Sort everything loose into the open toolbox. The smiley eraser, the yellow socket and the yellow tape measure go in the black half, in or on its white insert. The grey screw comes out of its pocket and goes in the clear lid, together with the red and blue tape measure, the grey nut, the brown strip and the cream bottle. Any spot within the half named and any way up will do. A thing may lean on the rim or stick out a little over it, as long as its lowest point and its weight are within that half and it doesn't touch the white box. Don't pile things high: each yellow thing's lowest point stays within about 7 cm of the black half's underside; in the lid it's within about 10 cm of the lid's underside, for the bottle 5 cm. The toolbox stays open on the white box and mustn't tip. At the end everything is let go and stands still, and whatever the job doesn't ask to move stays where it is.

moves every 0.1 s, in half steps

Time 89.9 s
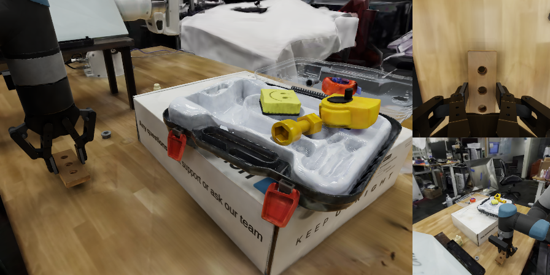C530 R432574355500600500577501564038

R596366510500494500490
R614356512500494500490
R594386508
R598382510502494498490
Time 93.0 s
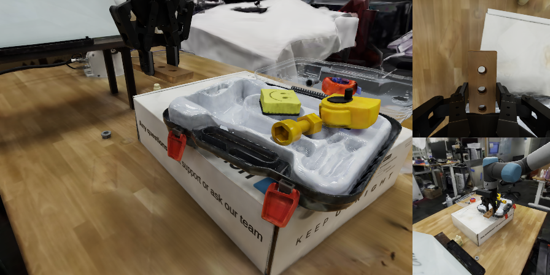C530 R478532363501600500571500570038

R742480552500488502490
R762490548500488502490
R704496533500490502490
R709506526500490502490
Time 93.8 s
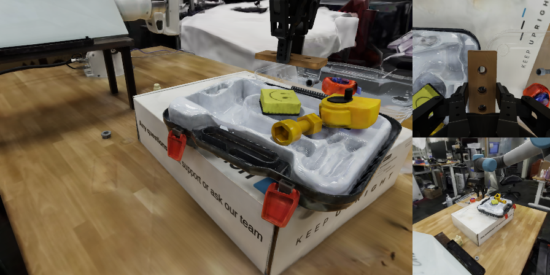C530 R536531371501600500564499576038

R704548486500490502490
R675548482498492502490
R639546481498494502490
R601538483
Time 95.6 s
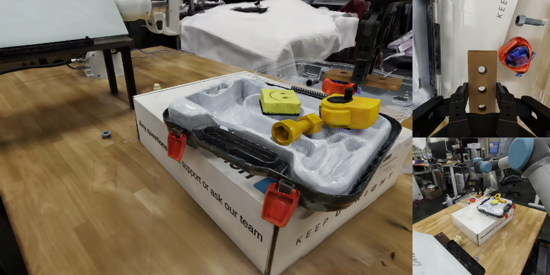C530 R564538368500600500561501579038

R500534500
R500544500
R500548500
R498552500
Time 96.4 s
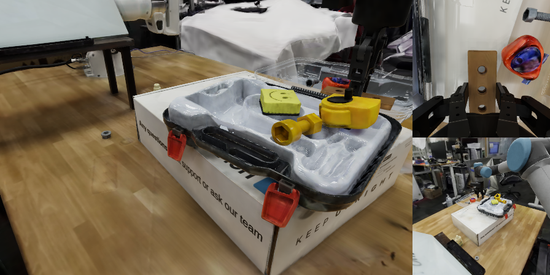C530 R564547368500600500561501579038

R500518500
R500512500500498500518
R500506500500498500518
R496490500500500500518
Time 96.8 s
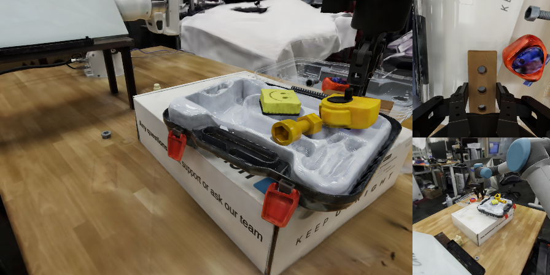C530 R564549368500600500561501579040

R494474501500502500518
R470452506500510500515
R449430510502518500500
R419412516502530498487
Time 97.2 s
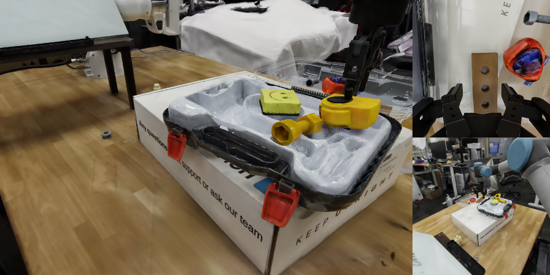C530 R562545368499600499564501577056

R394402523502538498487
R392408526500538498487
R398416525500536500490
R420434520500528500500
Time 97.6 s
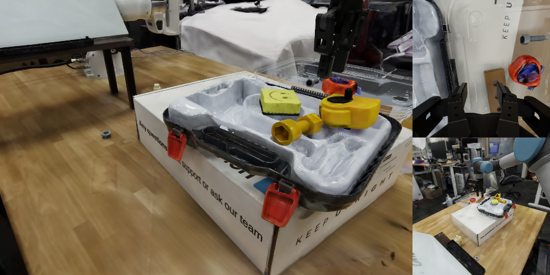C530 R550536371499600500575501567043

R439448516500520500500
R461464511502512500500
R475474507502506498500
R485480506
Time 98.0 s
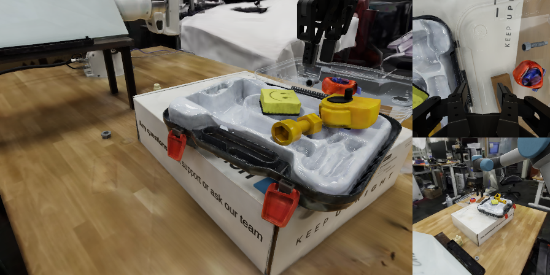C530 R545532372499600500579501562043

R491484505
R495486507
R495486507
R497488506
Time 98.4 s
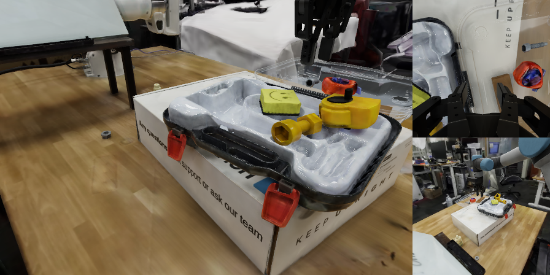C530 R544531372500600500579500561043

R497490504
R498494502
hold
hold
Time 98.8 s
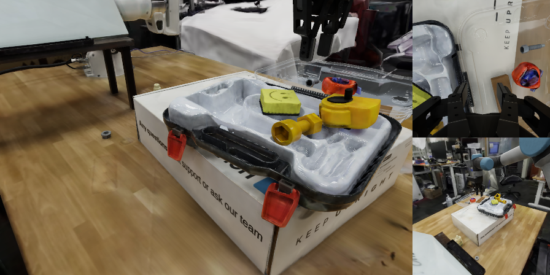C530 R544530372500600500579500561043

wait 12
R498504502
R485506510500506500500
R469508522500510500500
R444512537500518500500
R418516555500524500500
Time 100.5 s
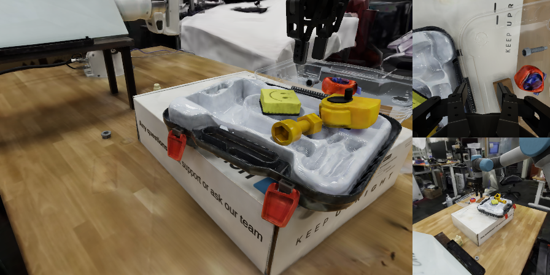C530 R541532374500600500581500558043

R392516568500530500500
R369520579500536500500
R345524584500542500500
R325526586500546498500
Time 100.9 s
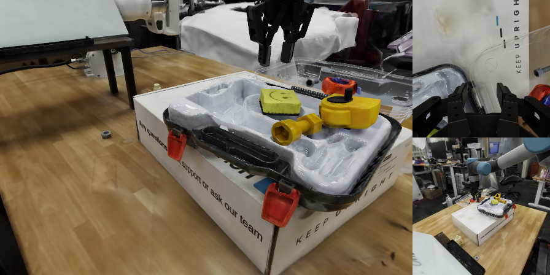C530 R527535383499600500589501546043

R307530585500550498500
R292532579500552498500
R281534570500556498500
R272536561502556498500
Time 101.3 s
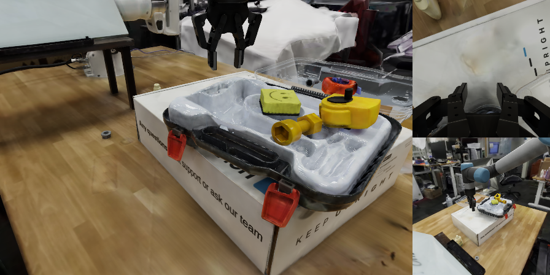C530 R503540392499600499597501526043

R268538549502558498500
R269538535502558498500
R271538523502556498500
R278536512502554500500
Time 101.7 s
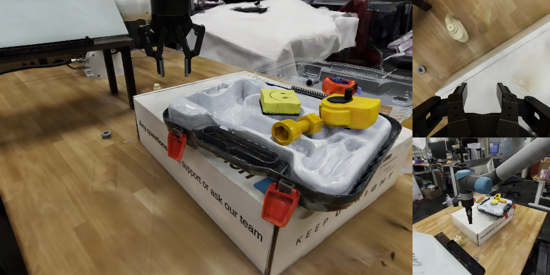C530 R475546397500600500600500502043

R288534500500552500500
R304532493500548500500
R323528486500544500500
R342524482502540498500
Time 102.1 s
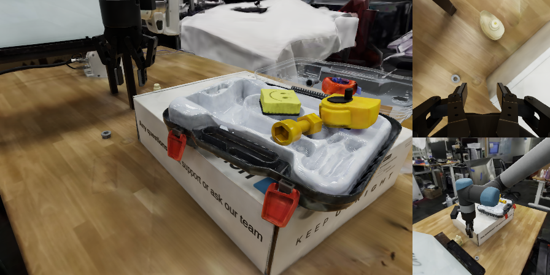C530 R452551397499600499598501481043

R367520481502534498500
R393514481502528498500
R424508485502520500500
R450502490502512500500
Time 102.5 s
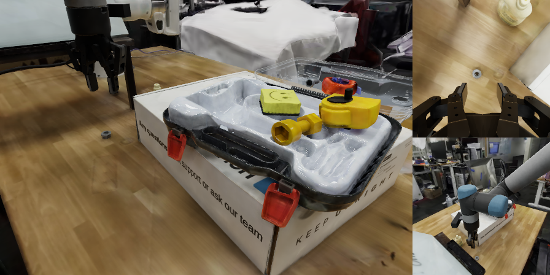C530 R439553395500600499595500470043

R471498494502506500500
R484496498
R490494501
R494494501
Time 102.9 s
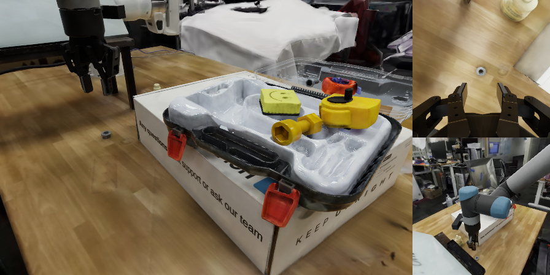C530 R436554394499600500594500467043

R494494503
R496494502
R496496502
hold
hold
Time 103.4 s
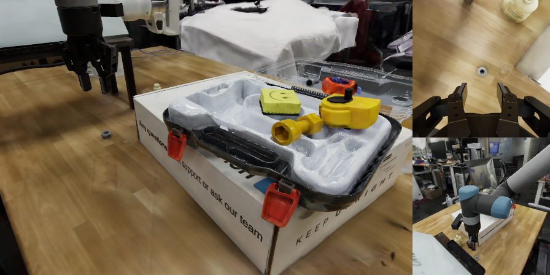C530 R435553394500600500594500467043

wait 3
R502512498
R502524498
R502536498
R502546498
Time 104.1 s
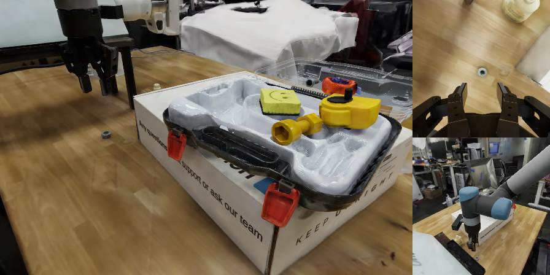C530 R435554394500600501594500467043

R502552498
R502548498
R501550496
R501550496
